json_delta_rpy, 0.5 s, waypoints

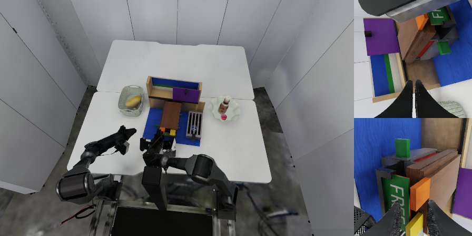R 279 63 149, 83 -7 -55, 55 -3 83, 24. L 264 204 202, 69 -63 -34, -25 23 -94, 0. Camera -158 -44 1065, 52 3 -85, 9 -100 3

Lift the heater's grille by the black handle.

{"right": {"position": {"x": -10.1, "y": 1.1, "z": 10.0}, "rotation": {"roll": 1.3, "pitch": 0.3, "yaw": -0.1}}, "left": {"position": {"x": 0.1, "y": 0.1, "z": 0.0}, "rotation": {"roll": -0.1, "pitch": 0.1, "yaw": 0.3}}}
